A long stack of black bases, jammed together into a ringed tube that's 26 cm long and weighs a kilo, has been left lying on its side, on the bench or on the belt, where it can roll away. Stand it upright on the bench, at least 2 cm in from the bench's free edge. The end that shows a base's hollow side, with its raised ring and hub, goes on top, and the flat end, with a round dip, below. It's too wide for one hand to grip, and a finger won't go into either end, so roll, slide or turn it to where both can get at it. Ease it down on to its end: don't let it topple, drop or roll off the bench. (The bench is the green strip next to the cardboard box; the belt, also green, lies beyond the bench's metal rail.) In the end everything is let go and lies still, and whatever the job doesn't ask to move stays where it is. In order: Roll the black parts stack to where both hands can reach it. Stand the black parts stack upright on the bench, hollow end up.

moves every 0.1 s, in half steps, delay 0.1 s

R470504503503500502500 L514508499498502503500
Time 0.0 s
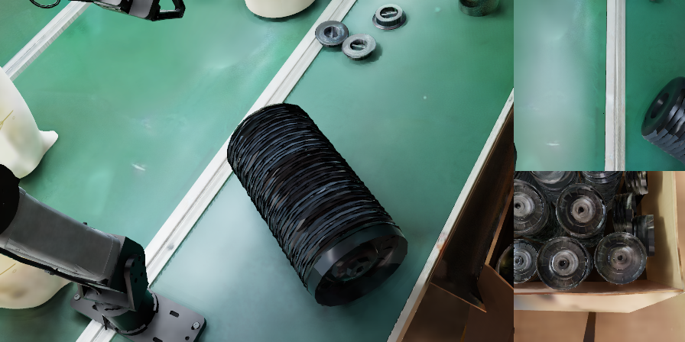C551 R636601286523589540587499450098 L443598395524587544586502449098

R440510506507502504500 L527516498496504507500
R419508507510504506500 L536522498495504509500
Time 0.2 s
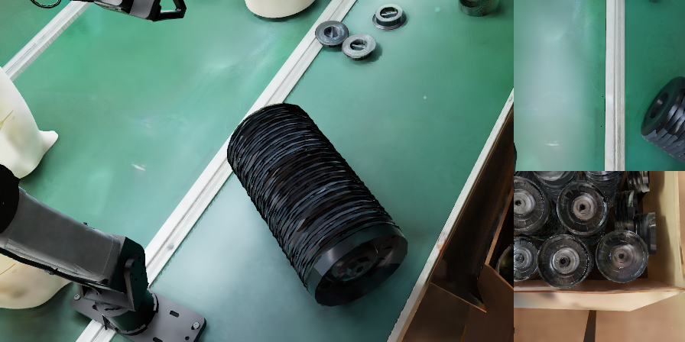C551 R633603287521590539587500452098 L444598395524587543585502448098

R440494504512508503500 L525520501495500509500
R442496503514514504500 L524522503495498509500
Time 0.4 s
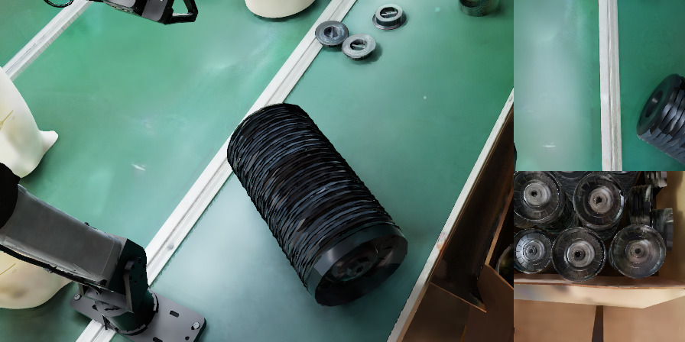C551 R626604287519589541589502454098 L447599394523588542584503446098

R438504507514514504500 L527526502494498510500
R422508505515514506500 L534530502494500510500
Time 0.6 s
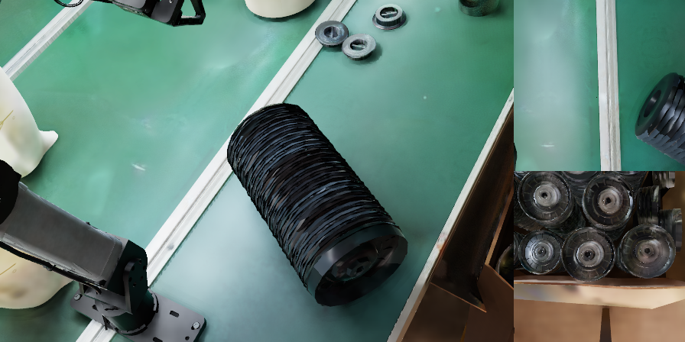C551 R621605288518589543589504454098 L450601394522589540583505445098

R448500501513516505500 L524524503495498509500
R450500502513518505500 L524524503495498509492
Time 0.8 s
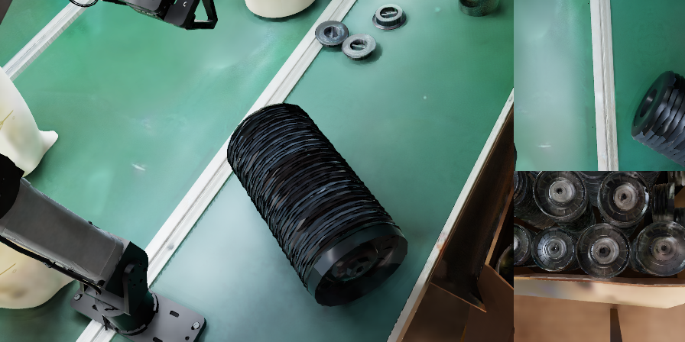C551 R614606289517588545589507455098 L452603394520590538582506444098

R442504507513518505500 L528526503494500510492
R426508507514516508500 L535530500494502510484
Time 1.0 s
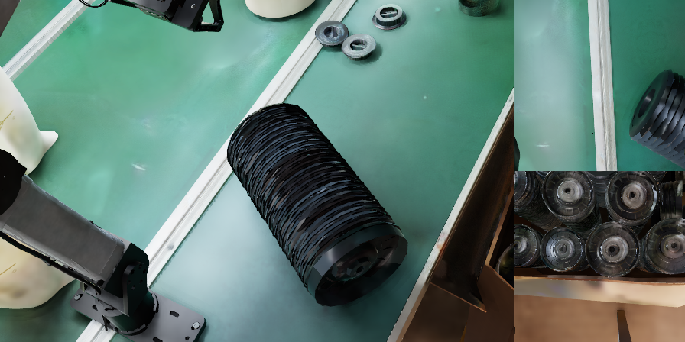C551 R609607289516587546588508454098 L455604394518591537582507443093

R453500505513520505500 L525522501495500509484
R456500504513522505500 L525518501498498508484
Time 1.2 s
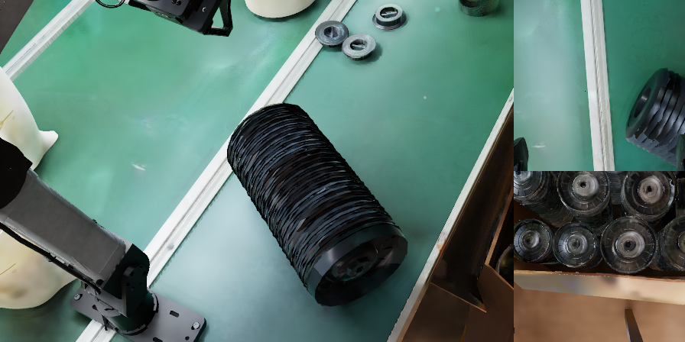C551 R601608290514587548589511455098 L458606394517592535581508441081

R447502508515520506500 L527520502497500510484
R432506508516520508500 L534524502496502511484
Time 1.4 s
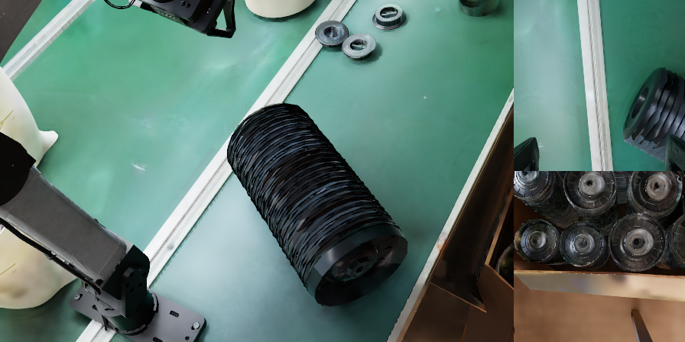C551 R597609291514586549588512454098 L460608393515593534580509441069

R456500507515520506500 L526516504498500508484
R458500508516522508500 L527512502498500508484
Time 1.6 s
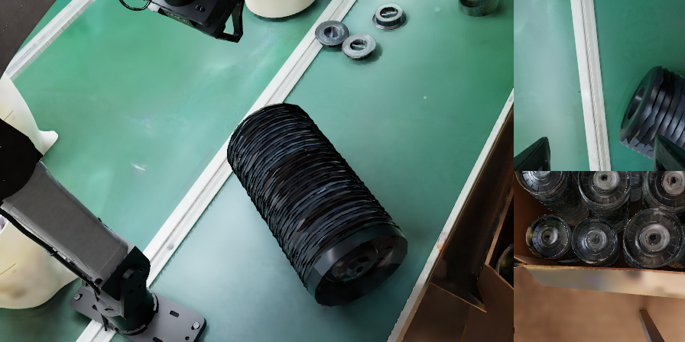C551 R590611291512586550588514454098 L462611393512594531579510439056

R448502513518522506500 L529510501499500506484
R432506513516520508500 L537516501498502508484
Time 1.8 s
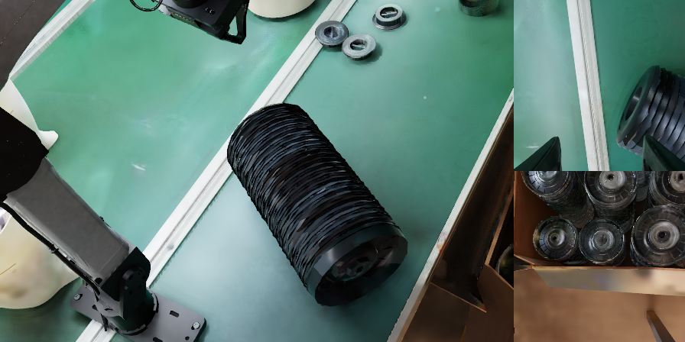C551 R585611291512584552587517453098 L464612393511595530578511438044

R455504513515520506500 L527514502499500506484
R456504515515522506500 L527514502498500508484
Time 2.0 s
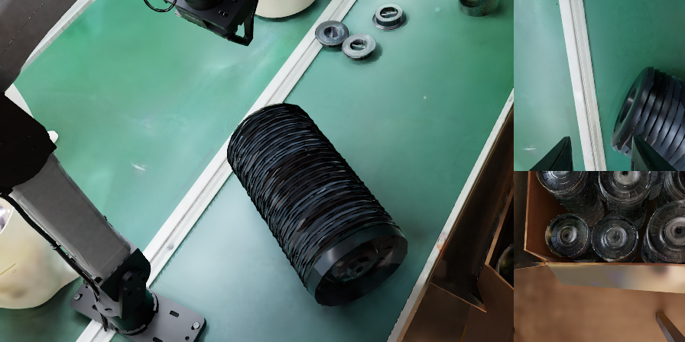C551 R578612292511583554587519454098 L467614393509596528577511437031

R446504517516520508500 L529512501499500509484
R430510519516518508500 L537518501497502510486
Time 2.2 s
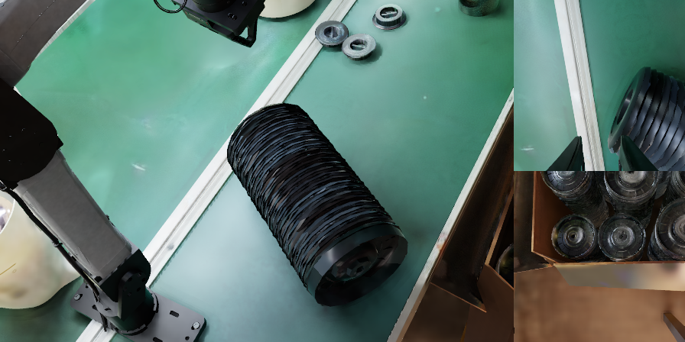C551 R574613293511582556585521452098 L469616393507596527576512436019

R454506514515518506500 L527514502499500506489
R454506514516518508492 L525514501499500506493
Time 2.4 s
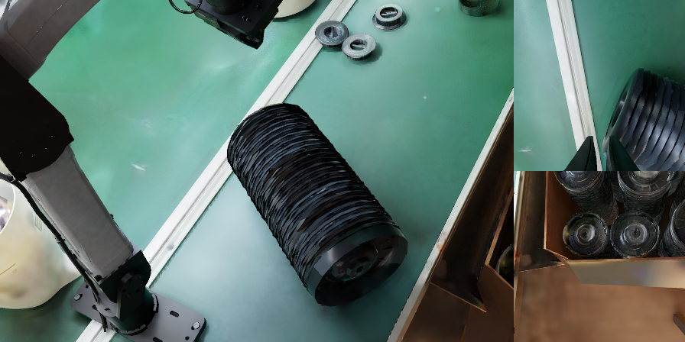C551 R567615294510581557585523452098 L472618392505597525575513435006

R445504518518516509492 L529514501500500507500
R428510520515514509484 L537520501498502511500
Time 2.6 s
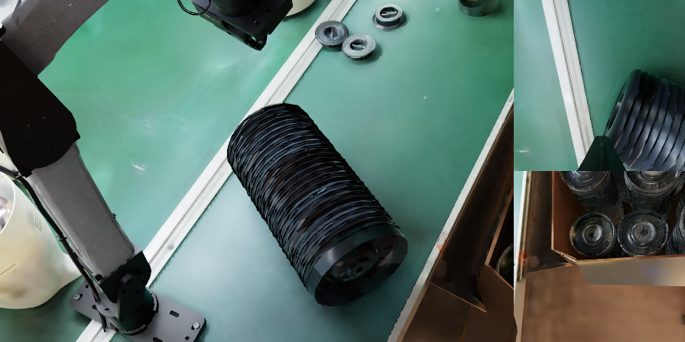C551 R563616294510580560583526451093 L474619392504597524574514434000

R451508515513514505484 L527518502498502508500
R449502516515514509484 L527518502499502506500
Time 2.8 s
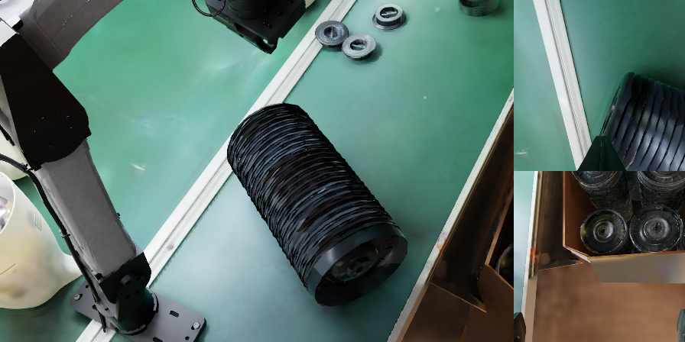C551 R557618295510579561583527451081 L477621392501597523573515433000

R439498520519514511484 L529516501500502507500
R424504522519514511484 L538520499500504507500
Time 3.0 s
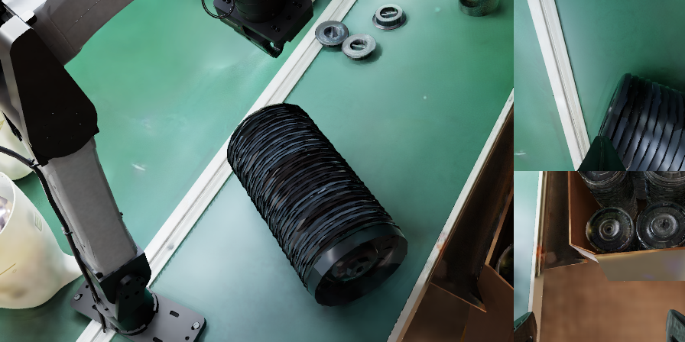C551 R552619296509578562582529451069 L479623392500598522572515432000

R445498518516512508484 L528518500499502506500
R443488522519512511484 L525518501499502506500
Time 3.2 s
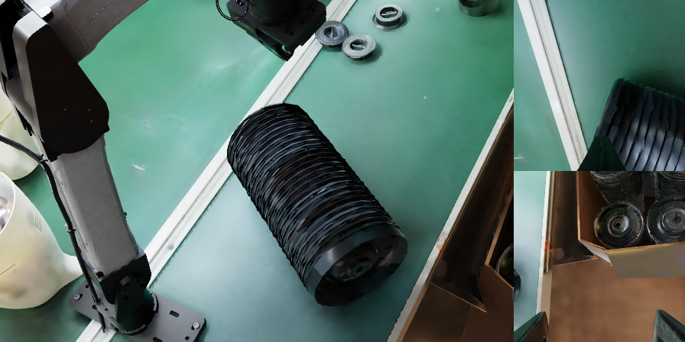C551 R546623297510577563582530450056 L482625391498598521570516431000

R432480527521512515484 L528520500501502505500
R415484529523512516484 L536526498500504507500
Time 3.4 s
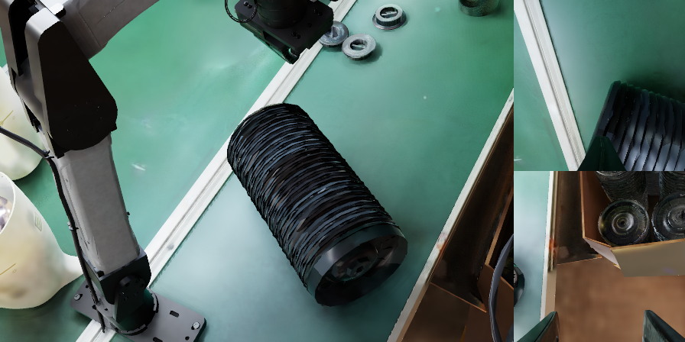C551 R542624298510576564581532450044 L483627391497598520569517430000

R438484521519510511484 L526522499499502506500
R437484523520510514484 L527522502500502504500
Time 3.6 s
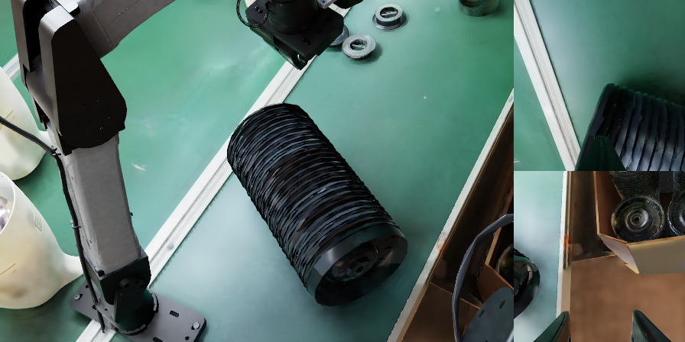C551 R536626299509575566580534450031 L485629390495598519568517428000

R428480527521510515484 L528522503500502504500
R414486528521510515486 L535526500500504507500
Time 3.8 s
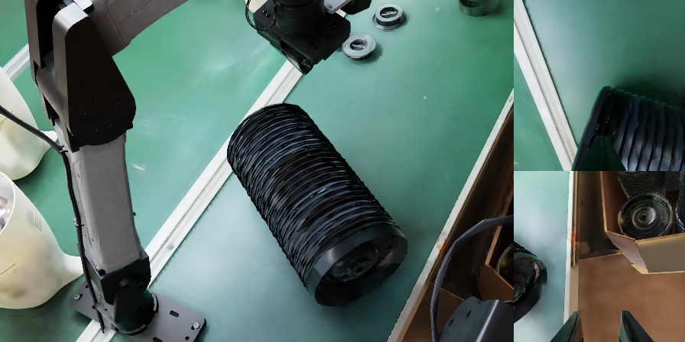C551 R531627300509573568579537450019 L487631390494598518567518428000

R434488521518510513490 L529522501
R436488522520510514493 L525526501499502506500
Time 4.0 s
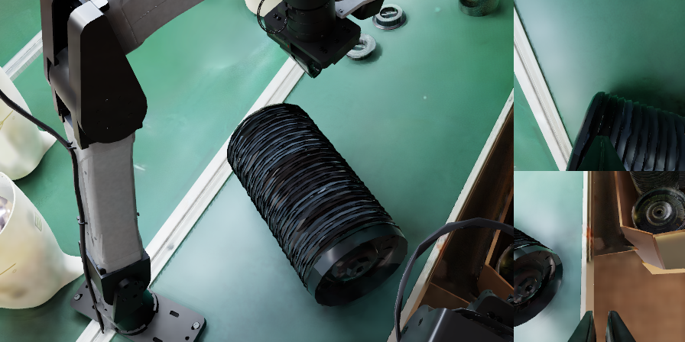C551 R525629302508572569578539451006 L489633390492598517565518426000

R428484527521510515500 L525526501499502506500
R413488529521510515500 L529534499498504508500
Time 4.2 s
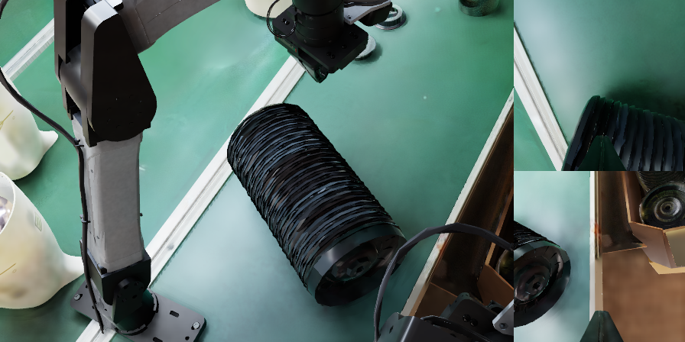C551 R520630303507570571577542451000 L491635390491598516564518426000

R434488521518508513500 L523528497499504506500
R435490524518508513500 L515530498498502508500
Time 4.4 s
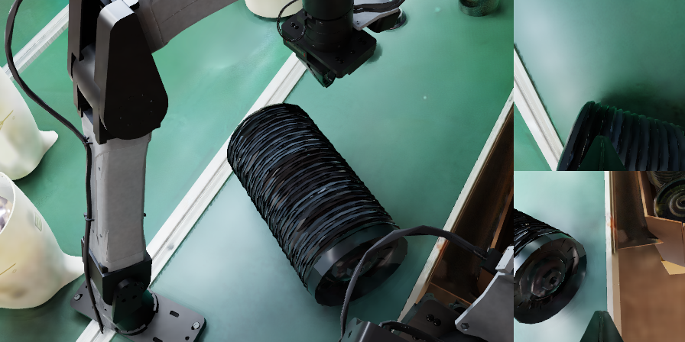C551 R514632305507568573576544452000 L493638389489598515563519425000

R428488527520508514500 L513532498497502510500
R412494531521508515500 L514540497496504511500
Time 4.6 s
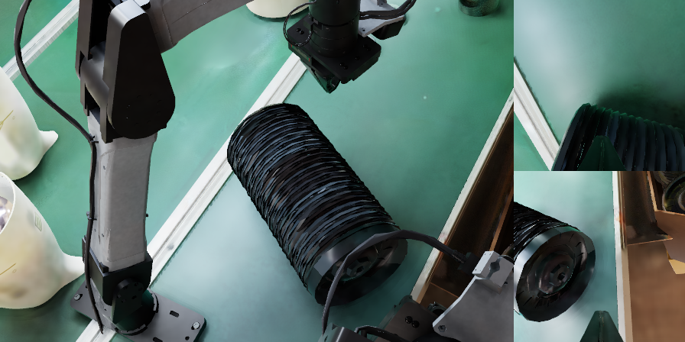C551 R510633306506567574575546452000 L493640389487598514562519424000

R434494521518508513500 L514534497498504511500
R436494522518508513500 L510518499
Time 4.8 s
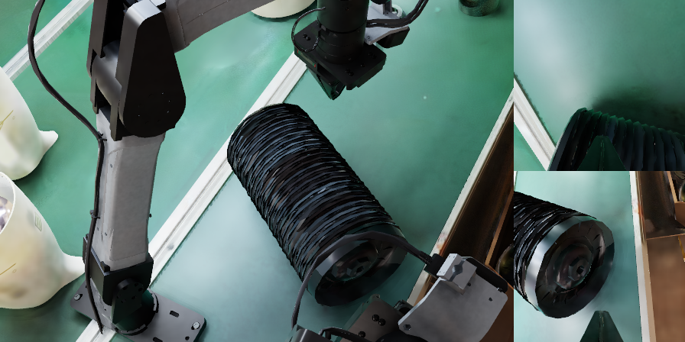C551 R503635308505565576574549453000 L494644389484598512561519423000

R430490528520508514500 L508504502
R415496533521508515500 L507500504
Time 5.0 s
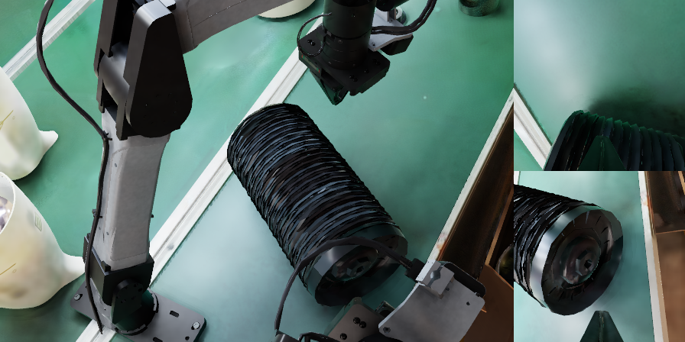C551 R499637310505563577572551453000 L494645388483598512560520422000

R437498523517506510500 L507500504
R440502527516506512500 L507500504
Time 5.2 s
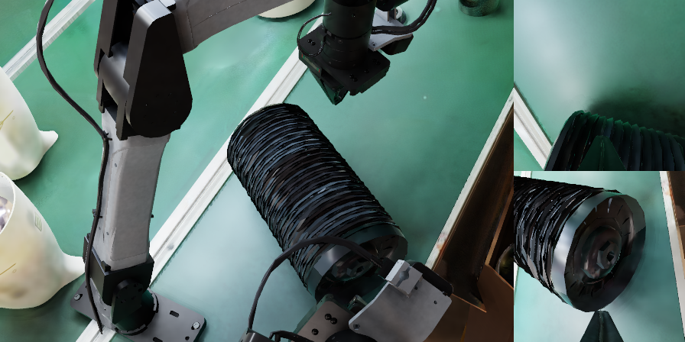C551 R493639312504561579571554455000 L495645388483598512560520422000

R434500533518508513500 L505502503
R426502537520508514500
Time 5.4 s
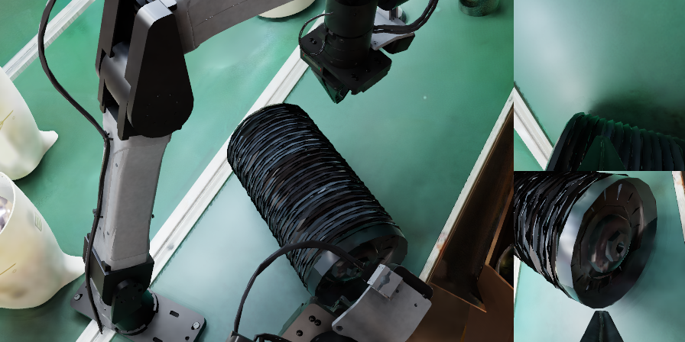C551 R488641314504560580570556455000 L495645389483598513560521422000

R443506529517508510500
R456504527515506509500
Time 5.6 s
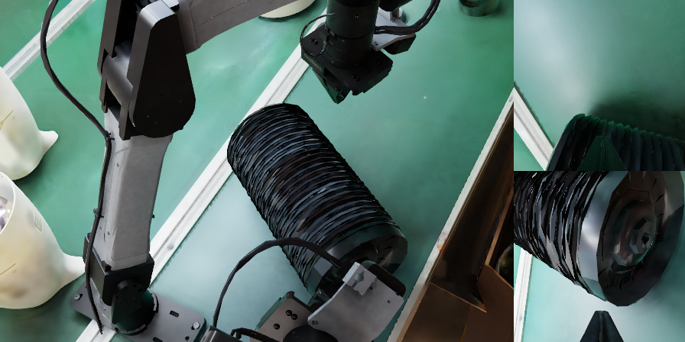C551 R483643317503558582569558456000 L495645389482598513559521422000

R462496529516506512500
R466494529514506511500
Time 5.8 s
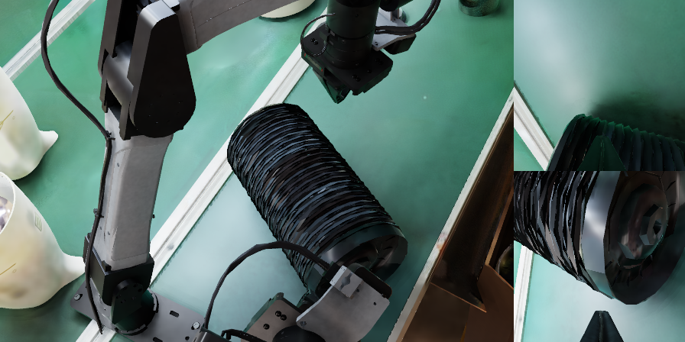C551 R480646319503556583567560457000 L495645389482598513559521422000

R475498527512506507500
R480498525513506505500
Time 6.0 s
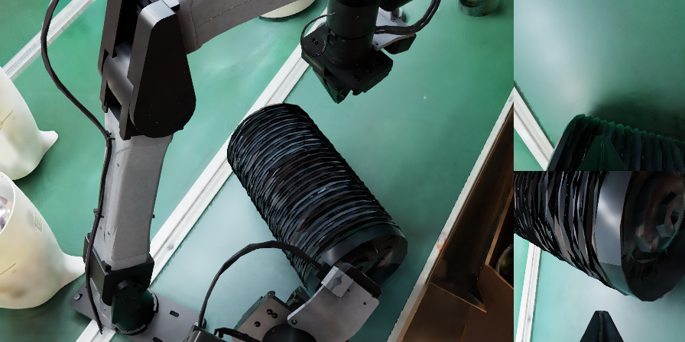C551 R478647320502555584566562458000 L495645389482598513560521423000

R481494524511504504500
R485490521511504504500
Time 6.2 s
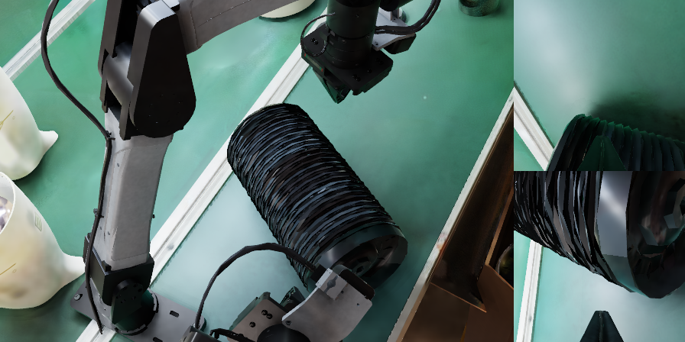C551 R476649321501554584565563458000 L495645389482598513560521423000

R485488521511504504500
R487490522511504504500
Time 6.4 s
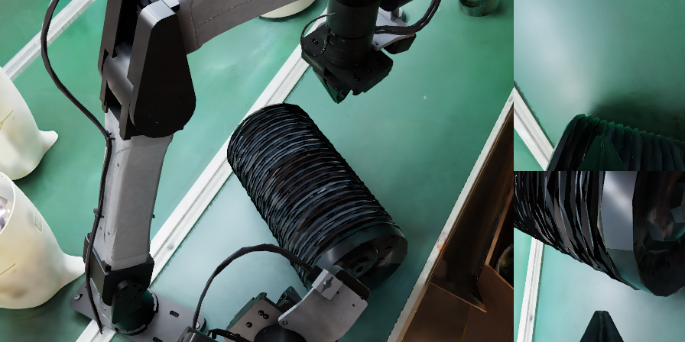C551 R475649322501554584565564459000 L495645389482598513560521423000

R487492525510506503500
R494490522509506501500
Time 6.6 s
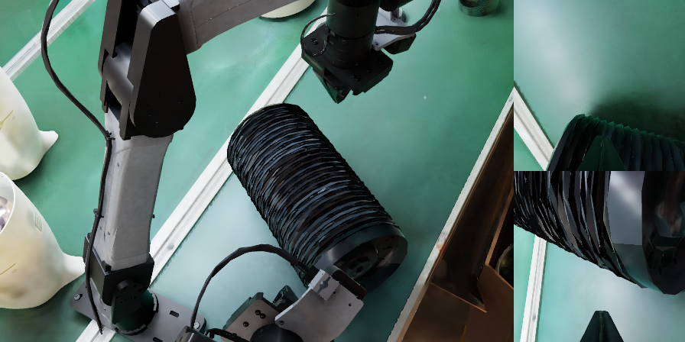C551 R473650322500553585564565460000 L495645389482598513560521423000

R498486520509506501500
R504484516509506501500
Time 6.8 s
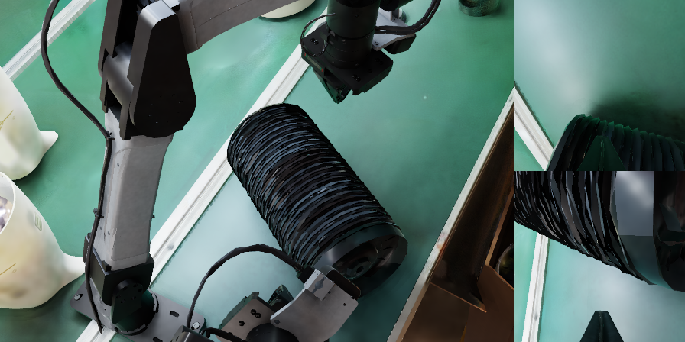C551 R472650323500552585564565460000 L495645389482598513560521423000

R504484516509506501500
R504484516506506501500
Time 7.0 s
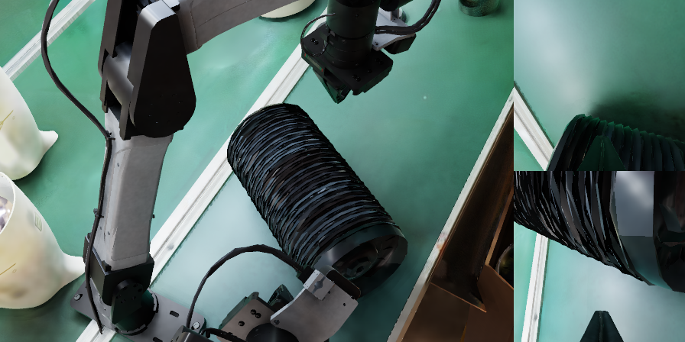C551 R472650323500552585564565460000 L495645389482598513560521423000

R504484516506506501500
R503486514506504501500
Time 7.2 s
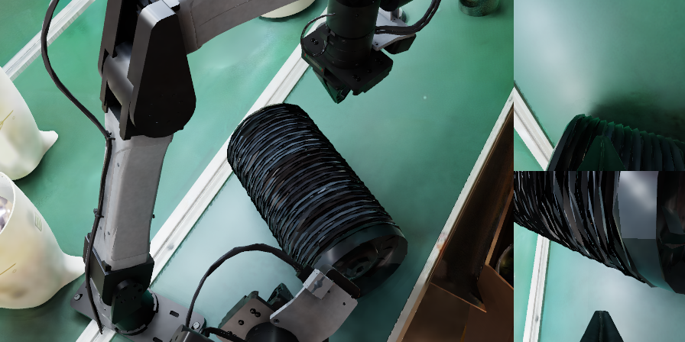C551 R472650323500551586564566460000 L495645389482598513560521423000

R505494508
hold
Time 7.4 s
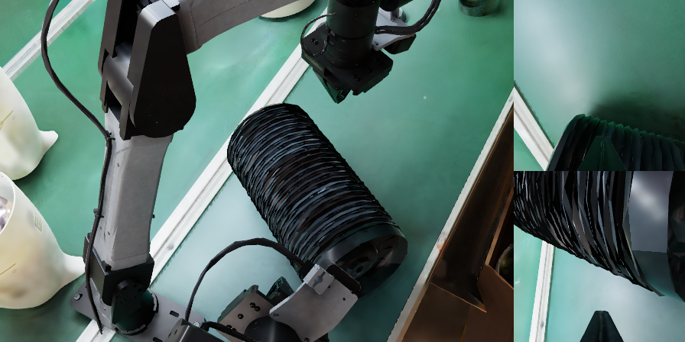C551 R473648325501550587563567460000 L495645389482598513560521423000

hold
hold
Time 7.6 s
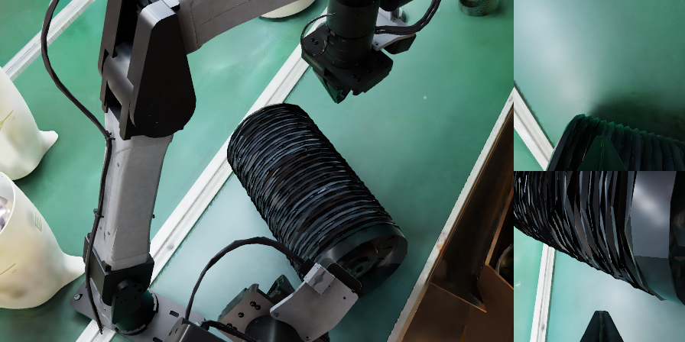C551 R473648325502549587563567461000 L495645389482598513560521423000

hold
hold
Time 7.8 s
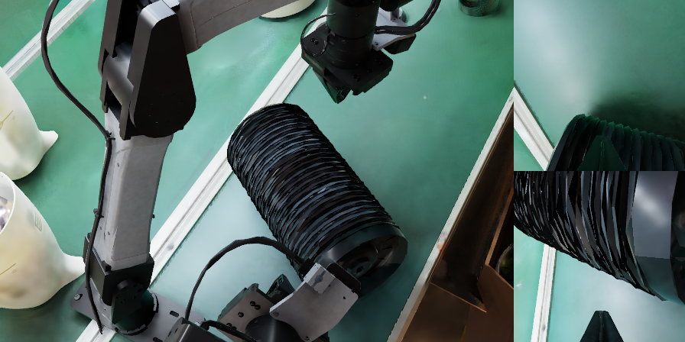C551 R473648325502549587563567461000 L495645389482598513560521423000

hold
hold
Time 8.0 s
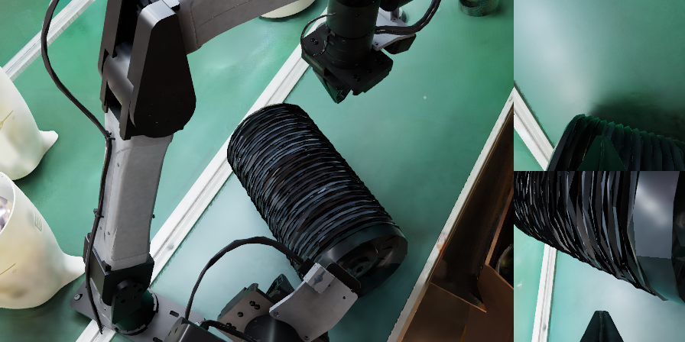C551 R473648325502549587563567461000 L495645389482598513560521423000

R500522496488500500500 L488526493496500502500
R498542492477498500500 L476554486493498503500
R495540492477498503500 L471556483491498507500
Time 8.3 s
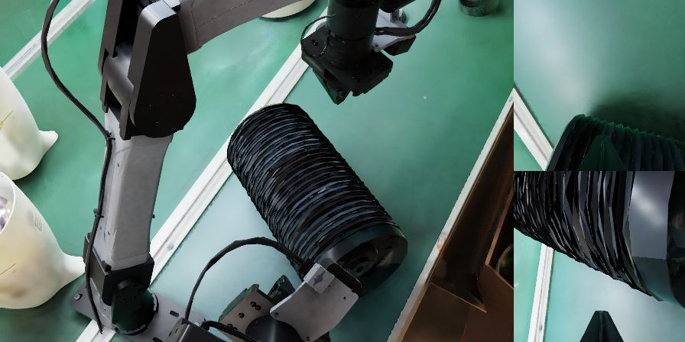C551 R474649324503551586565564459000 L495648389481597513559521422000

R498538499485498510500 L468546483493498503500
R507534504491500511500 L477538488
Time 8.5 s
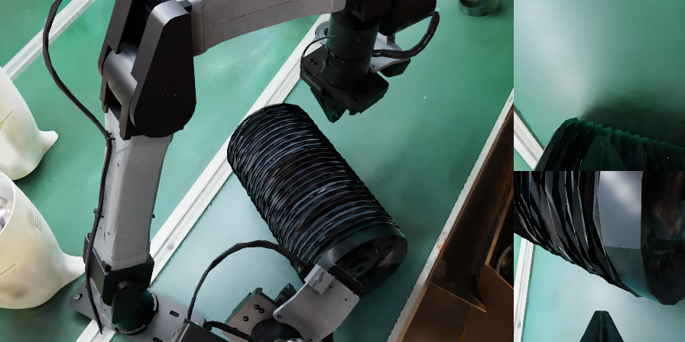C551 R474653324503555583566561457000 L493654387478597510559521422000

R516532505493500508500 L472530485
R523520504492500505500 L473510486500500493500
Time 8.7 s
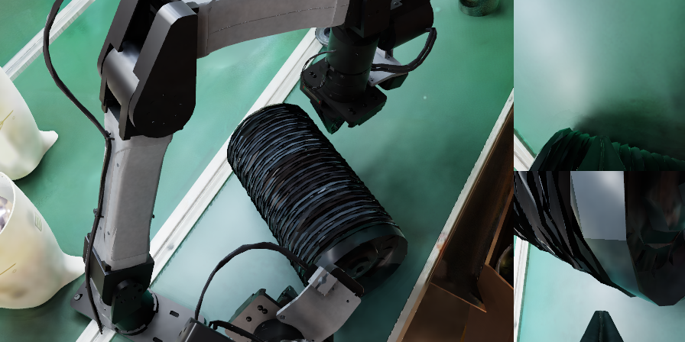C551 R474658325503556583565562456000 L491659386476597509558522422000

R522496506497502505500 L473490486499500495500
R524478507501504503500 L466484482496500502500
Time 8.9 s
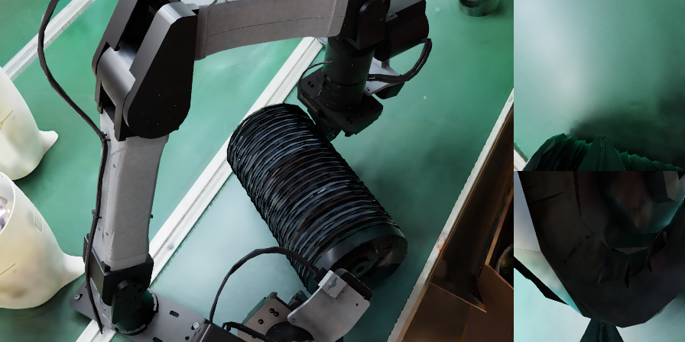C551 R476662326504558581565560454000 L490661385478597510559521422000

R527464509501504505500 L462488482491498504500
R537458513502506508500 L454490479488496504500
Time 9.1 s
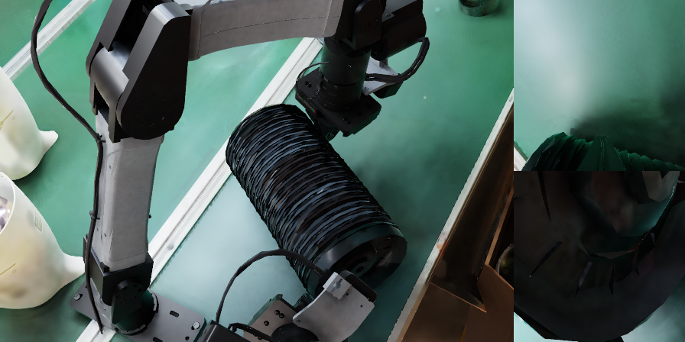C551 R477664326504559581566559454000 L490661385478597510559521422000

R548454517502506515500 L449490484481492500500
R558450521500506523500 L447490487477488496500
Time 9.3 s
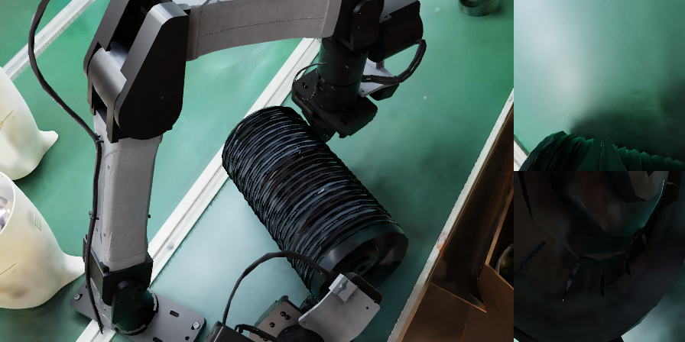C551 R479665325504559581565560453000 L488660384477597508559521422000

R573450525497506533500 L449492493469482486500
R582448530496504542500 L451494492466478479500
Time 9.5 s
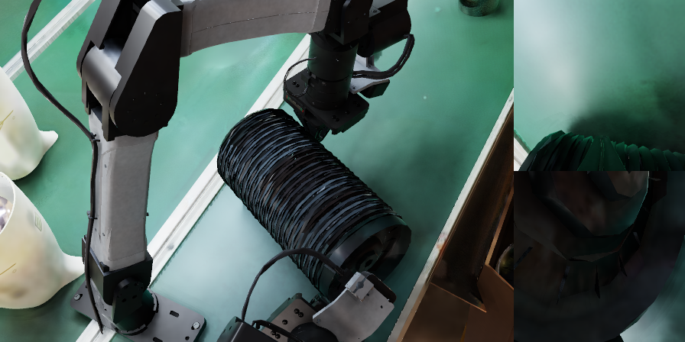C551 R482665326500560580561563453000 L485660385478597502563516424000

R575450531496502542500 L458492491467480478500
R563454526495500536500 L467492485469486477500
